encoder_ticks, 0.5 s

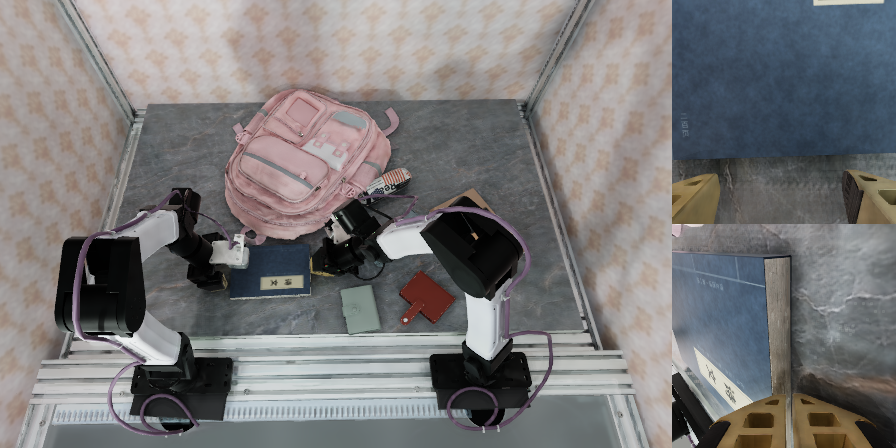R joints 42 111 51 2 -34 50, 234 37 11, -5 71 -70, 2 -70 -71, 0. L joints 3 90 44 -43 18 90, 233 245 21, 0 -30 -95, -100 -1 0, 60. Camera -176 -11 957, 49 0 -87, -2 -100 -1
2525,3305,2629,2070,1661,2616,0,2078,3070,2545,1556,2253,3073,60

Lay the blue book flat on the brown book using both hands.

2522,3312,2618,2093,1663,2619,0,2064,3091,2524,1600,2251,3060,60
